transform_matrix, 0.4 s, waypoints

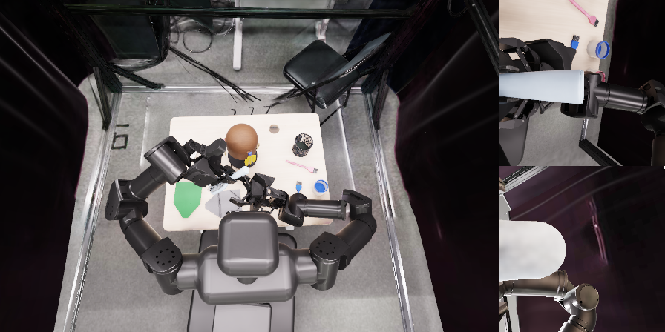R 309 60 214, 20 94 28, -95 13 27, 96. L 326 45 290, -26 -72 -64, -96 11 26, 22. Camera 25 1 1270, 33 -2 -94, -4 -100 1
right matrix: -0.220 -0.954 0.204 0.309 0.325 0.125 0.937 0.060 -0.920 0.272 0.283 0.214; gripper: 0.096
left matrix: 0.122 -0.959 -0.257 0.326 -0.683 0.107 -0.723 0.045 0.720 0.264 -0.641 0.290; gripper: 0.022

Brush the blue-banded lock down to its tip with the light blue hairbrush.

right matrix: -0.220 -0.956 0.196 0.315 0.331 0.116 0.937 0.098 -0.918 0.271 0.290 0.229
left matrix: 0.122 -0.959 -0.256 0.326 -0.682 0.106 -0.723 0.045 0.721 0.263 -0.641 0.291; gripper: 0.000
